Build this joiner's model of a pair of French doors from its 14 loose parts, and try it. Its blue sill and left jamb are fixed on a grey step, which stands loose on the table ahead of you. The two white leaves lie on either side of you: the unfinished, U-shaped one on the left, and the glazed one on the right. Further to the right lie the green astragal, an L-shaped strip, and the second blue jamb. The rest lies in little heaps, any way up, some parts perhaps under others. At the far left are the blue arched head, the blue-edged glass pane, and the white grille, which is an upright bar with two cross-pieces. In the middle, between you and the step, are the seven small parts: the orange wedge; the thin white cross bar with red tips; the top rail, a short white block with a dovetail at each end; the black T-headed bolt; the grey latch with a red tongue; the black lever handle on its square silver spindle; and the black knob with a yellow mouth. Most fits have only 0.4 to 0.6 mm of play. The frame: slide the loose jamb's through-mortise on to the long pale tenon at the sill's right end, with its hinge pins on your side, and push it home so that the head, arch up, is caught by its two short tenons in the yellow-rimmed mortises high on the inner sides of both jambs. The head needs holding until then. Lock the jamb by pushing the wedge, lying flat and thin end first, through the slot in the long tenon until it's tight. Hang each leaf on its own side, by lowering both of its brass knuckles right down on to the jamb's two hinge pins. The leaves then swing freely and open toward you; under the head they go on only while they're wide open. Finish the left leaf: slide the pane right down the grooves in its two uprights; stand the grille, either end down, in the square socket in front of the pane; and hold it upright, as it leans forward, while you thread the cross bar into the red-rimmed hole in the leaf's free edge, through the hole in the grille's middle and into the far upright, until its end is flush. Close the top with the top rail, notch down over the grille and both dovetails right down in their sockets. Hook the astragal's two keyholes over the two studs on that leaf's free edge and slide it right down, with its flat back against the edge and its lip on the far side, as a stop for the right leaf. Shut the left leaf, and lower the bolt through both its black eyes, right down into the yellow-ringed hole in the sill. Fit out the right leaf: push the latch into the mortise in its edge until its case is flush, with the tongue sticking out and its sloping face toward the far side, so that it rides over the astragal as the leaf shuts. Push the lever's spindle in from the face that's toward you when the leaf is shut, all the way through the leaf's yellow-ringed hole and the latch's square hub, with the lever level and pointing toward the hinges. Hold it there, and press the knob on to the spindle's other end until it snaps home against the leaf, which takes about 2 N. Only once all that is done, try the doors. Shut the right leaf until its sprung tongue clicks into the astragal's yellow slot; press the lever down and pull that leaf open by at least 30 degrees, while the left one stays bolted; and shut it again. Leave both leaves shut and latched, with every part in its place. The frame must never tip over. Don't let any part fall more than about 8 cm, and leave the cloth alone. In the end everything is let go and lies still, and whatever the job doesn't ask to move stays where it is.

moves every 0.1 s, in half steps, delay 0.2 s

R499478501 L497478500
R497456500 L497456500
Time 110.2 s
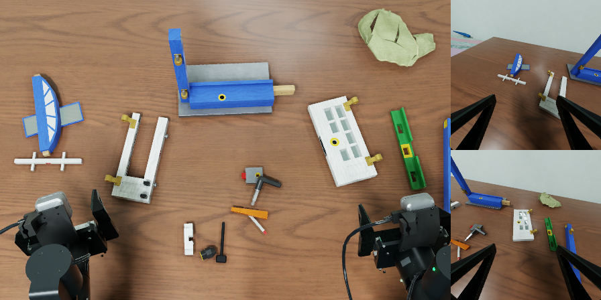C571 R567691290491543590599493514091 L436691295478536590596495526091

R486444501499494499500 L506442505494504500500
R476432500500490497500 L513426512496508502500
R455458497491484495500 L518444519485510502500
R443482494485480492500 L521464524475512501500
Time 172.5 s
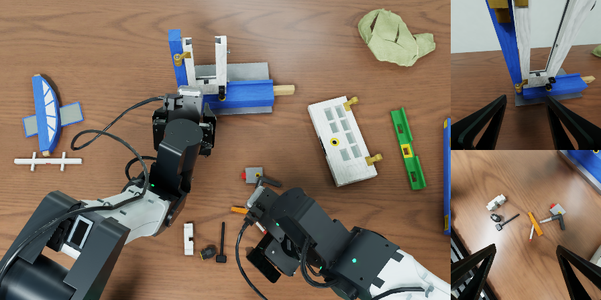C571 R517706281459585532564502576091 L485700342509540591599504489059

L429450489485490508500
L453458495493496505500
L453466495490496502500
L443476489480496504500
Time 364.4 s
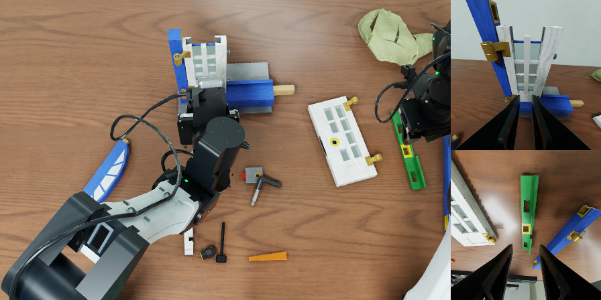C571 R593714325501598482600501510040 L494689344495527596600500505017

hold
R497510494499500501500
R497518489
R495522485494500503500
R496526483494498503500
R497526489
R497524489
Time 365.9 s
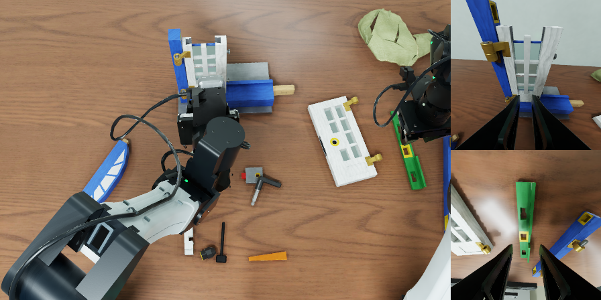C571 R593718326501599485600500509040 L494689344495527596600500505017

R494518483493498502500
R494516483493498502500
R495512487494498503500
R495508493
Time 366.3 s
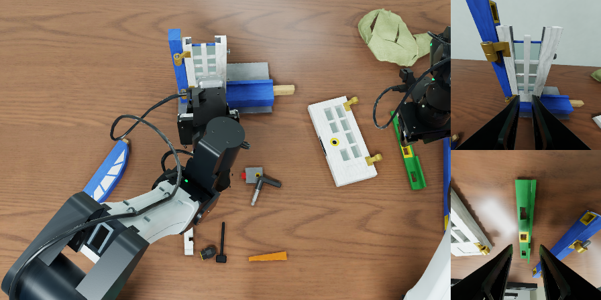C571 R593719326501599484600500509040 L494689344495527596600500505017

R496506496
R497502497
hold
hold
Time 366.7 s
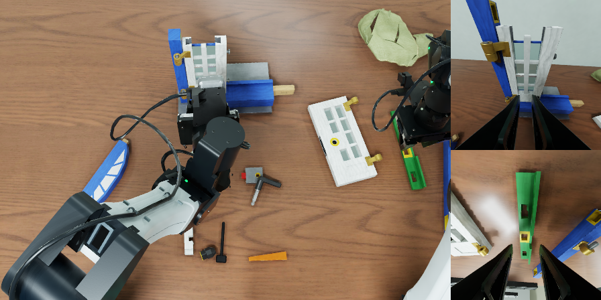C571 R593720324501598482600501510040 L494689344495527596600500505017

hold
R499506501
R500512500
R499518499
R499520499
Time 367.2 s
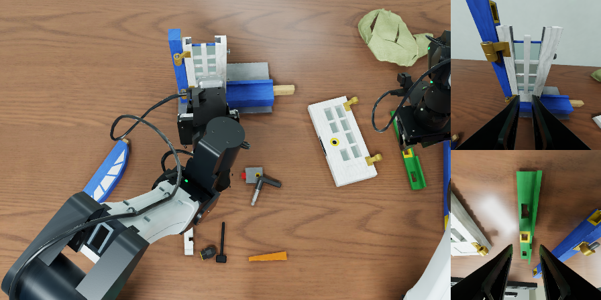C571 R593721324501598482599501510040 L494689344495527596600500505017

R499516499
R499514499
R500514500
R500512500
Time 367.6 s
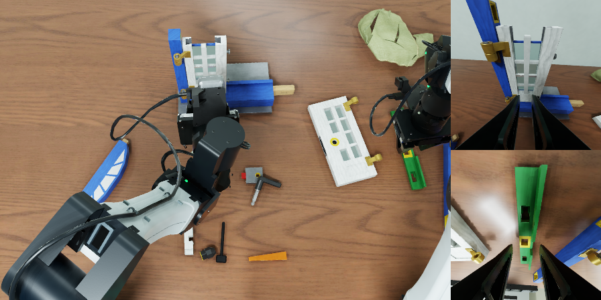C571 R593724324501598482599501510040 L494689344495527596600500505017

R500512500
R500512500
R500508500
R500504500
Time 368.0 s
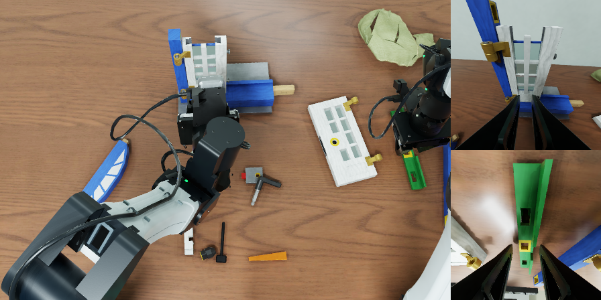C571 R593726324501598482599501510040 L494689344495527596600500505017

hold
hold
hold
R500500503501502501460
R500500503500502500460
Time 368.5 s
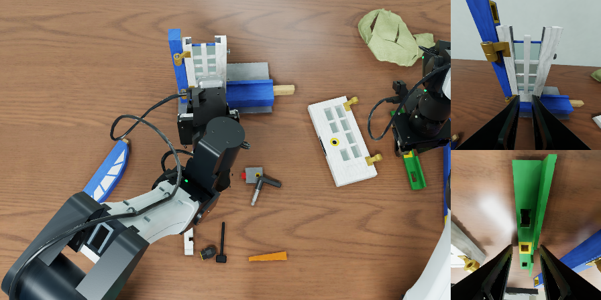C571 R593727324501598482599501510040 L494689344495527596600500505017

R502466518508500500479
R504432534515500498479
R499416537518500498479
R495404538518498498490
